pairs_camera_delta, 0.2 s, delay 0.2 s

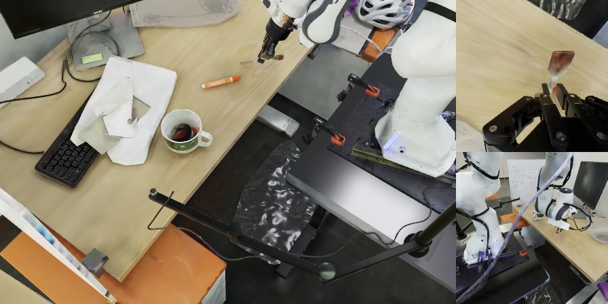R 109 -306 1453, -32 49 81, -15 82 -56, 19. Camera 1183, 0 -51 -86

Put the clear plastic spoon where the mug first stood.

position x=+8 y=-40 z=+39 rotation rx=+1.9 ry=-6.6 rz=+5.7 grip=-18
